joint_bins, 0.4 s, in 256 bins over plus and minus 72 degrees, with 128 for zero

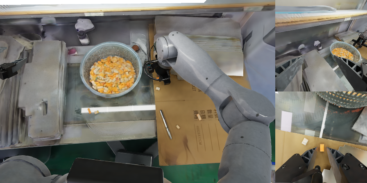R joints 149 65 -167 -69 -17 21 77, 452 -85 18, -3 7 -100, 94 35 0, 24. L joints 152 -36 -161 -118 -57 41 -37, 357 407 294, 77 -30 -57, -36 -93 0, 83. Camera 95 -22 824, 33 4 -94, 11 -99 0

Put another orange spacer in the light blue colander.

124 128 135 127 122 127 132 8 128 128 128 128 128 128 128 255
